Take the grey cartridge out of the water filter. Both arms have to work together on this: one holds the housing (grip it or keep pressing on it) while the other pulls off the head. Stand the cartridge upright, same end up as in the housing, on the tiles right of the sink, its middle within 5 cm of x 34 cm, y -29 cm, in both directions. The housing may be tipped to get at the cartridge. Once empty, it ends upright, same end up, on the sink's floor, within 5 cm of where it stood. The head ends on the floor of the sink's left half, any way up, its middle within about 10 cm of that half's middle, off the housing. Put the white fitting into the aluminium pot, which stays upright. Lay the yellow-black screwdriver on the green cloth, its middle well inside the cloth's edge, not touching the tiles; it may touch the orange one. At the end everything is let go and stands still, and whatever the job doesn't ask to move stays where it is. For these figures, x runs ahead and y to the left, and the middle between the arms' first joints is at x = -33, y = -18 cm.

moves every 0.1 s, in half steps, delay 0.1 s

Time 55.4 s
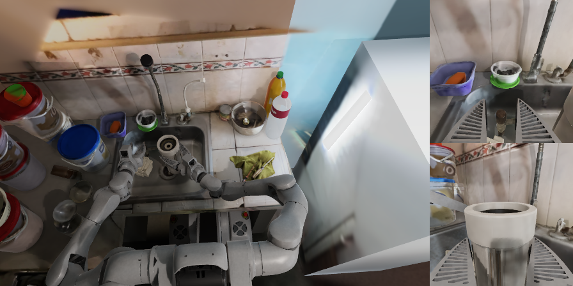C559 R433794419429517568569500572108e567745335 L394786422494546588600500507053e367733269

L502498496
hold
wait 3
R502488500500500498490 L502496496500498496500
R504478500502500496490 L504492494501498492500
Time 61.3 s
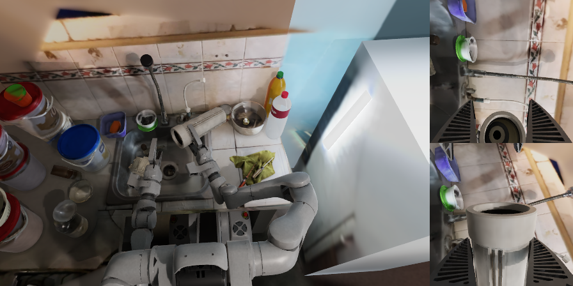C559 R461759425451487586520402496106e577739335 L428759405502504600494400505096e417765234

R514488505521504487490 L504500498503494482500
R512492503519504485490 L502502500503494488500
R510476503529502482490e499514488 L504500500503494486500
R508464503532502480490e501512488 L500500500501496492500
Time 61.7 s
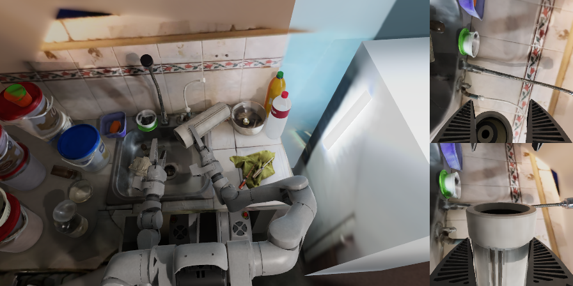C559 R464759426452480585507402480106e577742332 L431759405499501600480402501096e424766234

R506474498525502482490 L496502500
R502478498515502489490 L496502500
R494466500513500493490 L496500500
R488462497512498495490e502500498 L496500500
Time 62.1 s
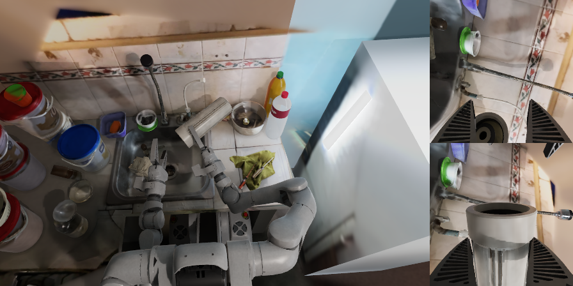C559 R466759426451476583494405469106e577743331 L431759405498501600478402501096e425766234

R488462497512498495490e504502494 L496500500
R494470498510498495490
R496476496508498495490
R494468498510498497490
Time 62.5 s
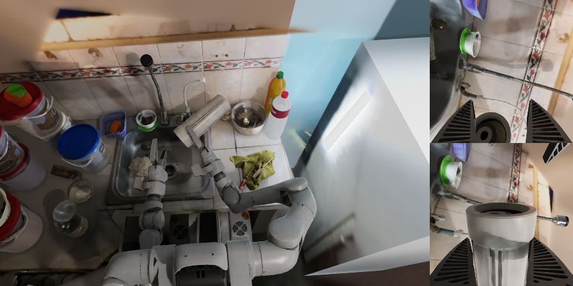C559 R465756425449475582490407465106e577743331 L431759405497501600478402501096e425766234

R494464500510498497490
R492468497510498497490e502498500
R490464497510498497490e502500500
R494470498510500495490
